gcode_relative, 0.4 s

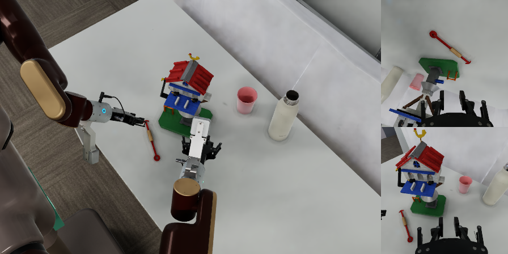R 493 -125 225, 66 58 -49, 66 -75 0, 22. L 403 85 145, 63 -3 -77, -28 92 -26, 31. Camera 154 -519 1218, 30 39 -87, 80 -60 0

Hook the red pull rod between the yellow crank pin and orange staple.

T1 G91 G1 X0.0 Y0.0 Z0.0 A0.0 B0.0 C0.0 S23.1
T2 G91 G1 X-5.0 Y-5.9 Z-29.4 A-0.1 B7.0 C14.8 S31.5
